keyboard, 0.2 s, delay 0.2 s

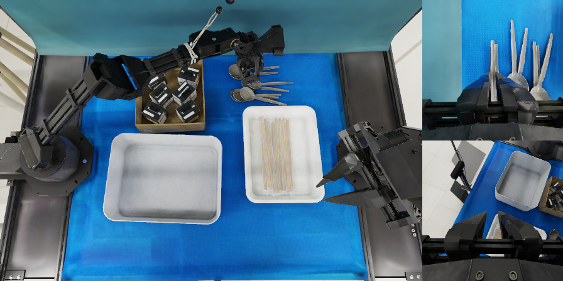R 190 456 39, -67 69 -27, -37 0 93, 20. L 151 790 460, 52 85 8, 4 7 -100, 8. Camera 832, -1 96 26, 100 1 0

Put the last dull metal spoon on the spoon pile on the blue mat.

L> z12
